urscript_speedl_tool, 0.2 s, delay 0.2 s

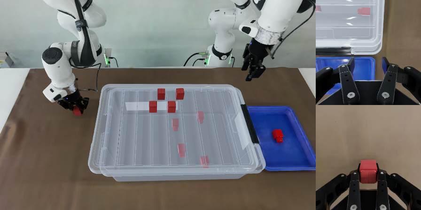R -362 836 574, -2 100 0, -100 -2 -3, 31. L 365 582 589, 0 100 0, -2 0 100, 57. Camera 886, 2 80 59, 100 -3 0

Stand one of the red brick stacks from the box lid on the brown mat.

speedl(in_tool([-0.002, 0.003, 0.035, 0.00, 0.00, 0.00]), a=5) # right
rq_move(254) # right
speedl(in_tool([0.000, 0.000, 0.000, 0.00, 0.00, 0.00]), a=5) # left
rq_move(91) # left
